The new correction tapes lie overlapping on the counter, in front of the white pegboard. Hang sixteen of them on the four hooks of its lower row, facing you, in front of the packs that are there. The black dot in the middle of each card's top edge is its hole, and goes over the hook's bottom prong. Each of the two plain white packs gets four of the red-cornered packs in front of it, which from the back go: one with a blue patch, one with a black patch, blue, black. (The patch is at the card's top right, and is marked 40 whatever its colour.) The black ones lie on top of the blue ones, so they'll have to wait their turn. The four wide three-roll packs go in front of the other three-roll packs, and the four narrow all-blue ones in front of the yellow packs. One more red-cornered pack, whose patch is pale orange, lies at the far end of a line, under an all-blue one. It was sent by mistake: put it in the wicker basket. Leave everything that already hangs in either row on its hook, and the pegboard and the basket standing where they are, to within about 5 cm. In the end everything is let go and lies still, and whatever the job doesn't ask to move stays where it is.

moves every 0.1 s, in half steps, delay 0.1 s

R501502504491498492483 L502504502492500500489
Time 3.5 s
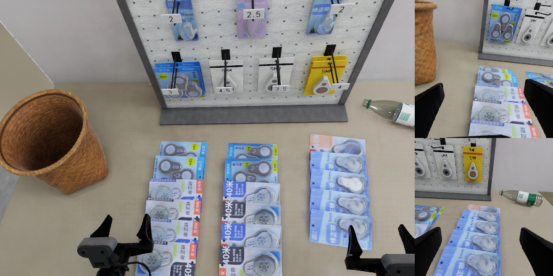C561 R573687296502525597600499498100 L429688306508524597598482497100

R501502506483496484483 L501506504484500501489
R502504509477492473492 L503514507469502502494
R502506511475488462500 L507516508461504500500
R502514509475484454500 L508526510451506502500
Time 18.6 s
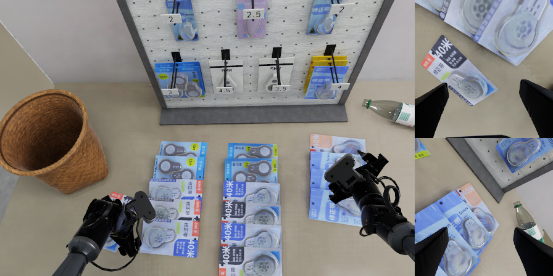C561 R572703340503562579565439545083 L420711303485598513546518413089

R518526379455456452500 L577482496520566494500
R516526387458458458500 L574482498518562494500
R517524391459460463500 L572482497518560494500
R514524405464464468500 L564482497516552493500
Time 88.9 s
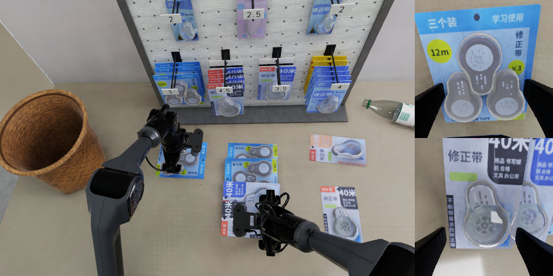C561 R516726309498597525509476597088 L450730364500600500490500400099

R505518505 L500512498
R505512505 L500504500
R505510503
R505510503
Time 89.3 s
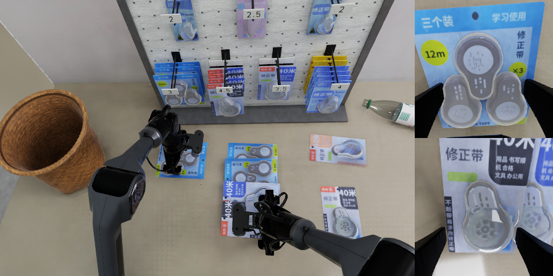C561 R516728310499597524509477597088 L450732363500600499490499400099

R505510503
R505508503
R502504502
hold
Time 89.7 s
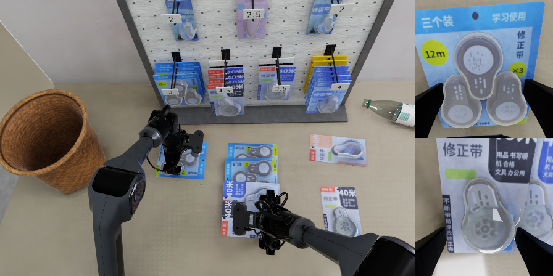C561 R517729310500597523509477597088 L450732363500600499490499400099

hold
hold
hold
hold
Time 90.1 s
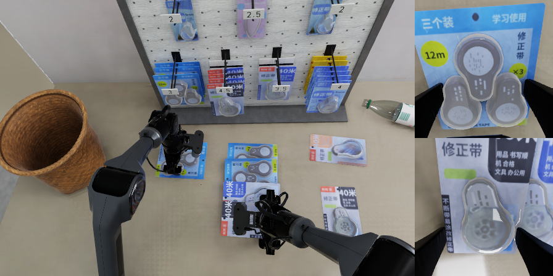C561 R517729310500597523509477597088 L450732363500600499490499400100

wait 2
R500500500500500500460 L500500500500500502460
R500502500500500500460 L500500500500500502460
R500502500500500500460 L500500502500500502460
R500502500500500500460 L497502503500500500460
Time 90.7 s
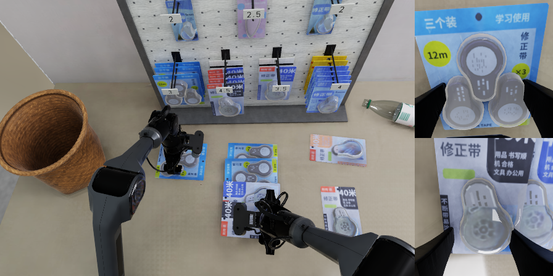C561 R516729310500597523509477597068 L450732363500600499490499400093

R500494500500500502460 L499494504502500500460
R500486500502500502460 L499484504
R500466500507502508490 L501466504506500499490
R500448500510502512490 L499446504511500498490
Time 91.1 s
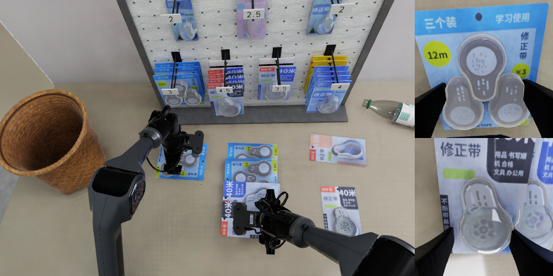C561 R516728310499597523509477597068 L450732363500600499490499400093

R503438507511512523490 L503436505520490492490
R505438515510522531490 L505436505530480486490
R506444530510536541490 L509446508538464477490
R504448540508546549490 L513448515543454470490
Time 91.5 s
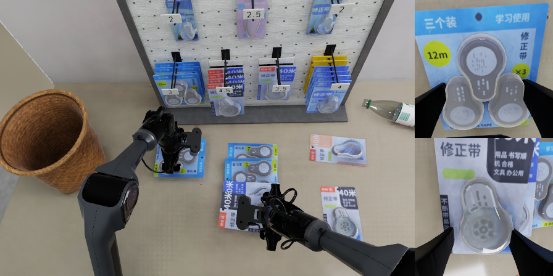C561 R516719313489595530519472594068 L450724362504600508496508400093

R504456550511550554490 L513450517546446465490
R504460558515554556490 L514450519550442460490
R506466569521552556490 L514450521552440456490
R508468577525550554490 L513448523553438452490
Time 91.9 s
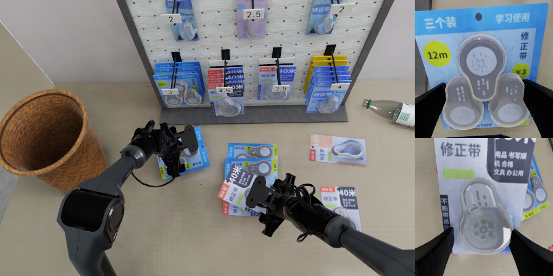C561 R517713322473587541550476583068 L452719363514593534526529408093

R511474584530548549490 L515446524554440448490
R514480587533546546490 L515442524554442446490
R522490589534548540490 L518440522553444444490
R526492587537548539460 L516436522552446440490
